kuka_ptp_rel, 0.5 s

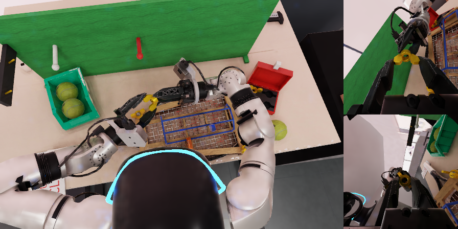R joints -62 -38 36 37 102 76 52, 276 10 186, -10 98 15, 15 16 -98, 24. L joints -80 87 -102 -46 -22 -1 32, 258 33 187, 64 -77 -5, -50 -36 -79, 45. Camera 59 -4 692, 31 -4 -95, -11 -99 0

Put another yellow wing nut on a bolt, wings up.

R: PTP_REL {A1 -0.03, A2 -0.17, A3 -0.26, A4 -0.05, A5 0.63, A6 0.33, A7 -1.03}
R: GRIP(42.4)
L: PTP_REL {A1 0.39, A2 0.08, A3 0.04, A4 0.19, A5 0.40, A6 -0.41, A7 0.07}
L: GRIP(0.0)
